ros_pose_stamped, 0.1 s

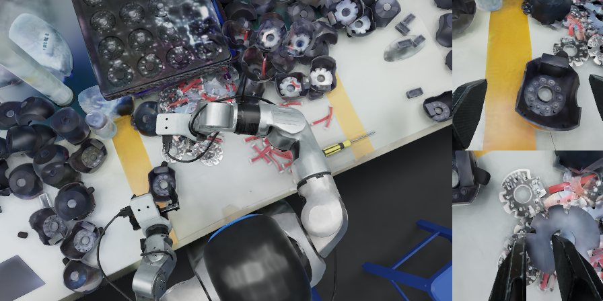R 310 3 73, 11 32 -94, 87 -49 -6, 19. L 231 137 81, 82 -18 -55, -17 -98 7, 81. Camera 102 8 958, 15 -8 -99, -47 -88 0
right_pose: {position: {x: 0.3100, y: 0.0031, z: 0.0727}, orientation: {x: -0.853, y: -0.492, z: -0.132, w: 0.114}}
right_gripper: {position: 0.0189}
left_pose: {position: {x: 0.2315, y: 0.1370, z: 0.0808}, orientation: {x: 0.878, y: -0.057, z: 0.470, w: 0.072}}
left_gripper: {position: 0.0811}

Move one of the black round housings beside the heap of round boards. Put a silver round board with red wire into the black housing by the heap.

right_pose: {position: {x: 0.2679, y: 0.0319, z: 0.0795}, orientation: {x: -0.812, y: -0.552, z: -0.125, w: 0.143}}
right_gripper: {position: 0.0065}
left_pose: {position: {x: 0.2329, y: 0.1818, z: 0.1073}, orientation: {x: 0.826, y: 0.041, z: 0.561, w: 0.036}}
left_gripper: {position: 0.0822}
